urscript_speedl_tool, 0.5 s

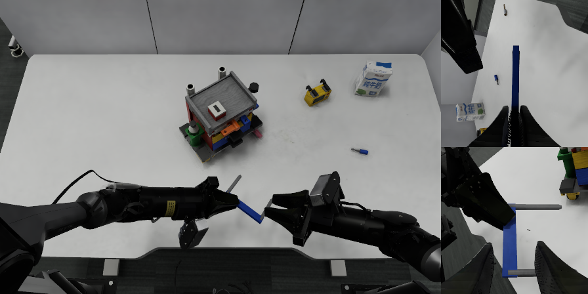R 106 668 187, -87 37 33, 47 43 77, 33. L 21 697 203, 89 44 13, -38 87 -31, 6. Camera 840, 0 90 43, 100 0 0

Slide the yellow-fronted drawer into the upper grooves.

speedl(in_tool([0.066, 0.028, -0.005, -0.22, 0.27, -0.13]), a=5) # right
rq_move(168) # right
speedl(in_tool([-0.069, -0.070, -0.005, 0.12, -0.23, 0.00]), a=5) # left
rq_move(255) # left
